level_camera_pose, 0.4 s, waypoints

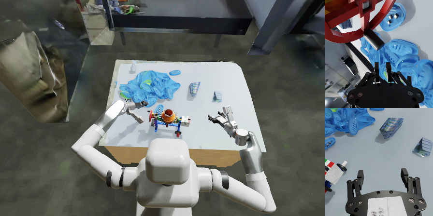R 357 1006 549, -32 47 82, 94 2 35, 69. L -117 1098 692, 61 62 50, -67 74 -9, 13. Camera 1243, 1 86 51, 100 -1 0
R589751387468547582594502535069 L471775423561562550433574491013

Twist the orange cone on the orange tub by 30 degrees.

R589752387468547582593502536070 L472776424562556555426564519012
